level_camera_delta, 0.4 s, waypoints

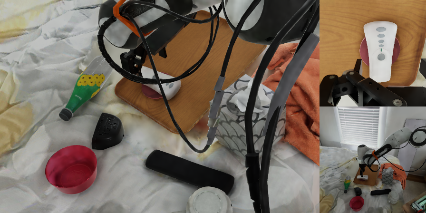R -169 793 727, -1 100 0, -64 -1 -77, 88. Camera 862, -15 79 60, 98 18 0

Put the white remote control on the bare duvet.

R502513512500498500501
